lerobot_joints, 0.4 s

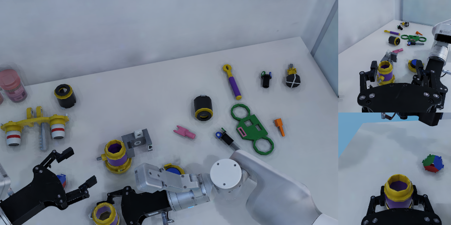R joints 41 23 -62 -64 35 -8 52, 431 76 37, 1 97 -26, 100 -1 0, 46. L joints -39 59 61 -92 -61 -13 -30, 489 105 160, 49 -87 -8, -87 -49 1, 68. Camera 205 -3 744, 53 -12 -84, -21 -98 0
{"right_j1.pos": 40.9, "right_j2.pos": 22.7, "right_j3.pos": -61.7, "right_j4.pos": -64.0, "right_j5.pos": 35.0, "right_j6.pos": -8.1, "right_j7.pos": 52.1, "right_grip.pos": 66, "left_j1.pos": -38.9, "left_j2.pos": 59.0, "left_j3.pos": 61.0, "left_j4.pos": -92.2, "left_j5.pos": -60.9, "left_j6.pos": -12.7, "left_j7.pos": -30.4, "left_grip.pos": 97}

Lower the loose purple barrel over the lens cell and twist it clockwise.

{"right_j1.pos": 40.9, "right_j2.pos": 22.4, "right_j3.pos": -61.8, "right_j4.pos": -63.3, "right_j5.pos": 34.9, "right_j6.pos": -8.5, "right_j7.pos": 52.2, "right_grip.pos": 1, "left_j1.pos": -38.9, "left_j2.pos": 59.0, "left_j3.pos": 61.0, "left_j4.pos": -92.2, "left_j5.pos": -60.9, "left_j6.pos": -12.7, "left_j7.pos": -30.4, "left_grip.pos": 98}
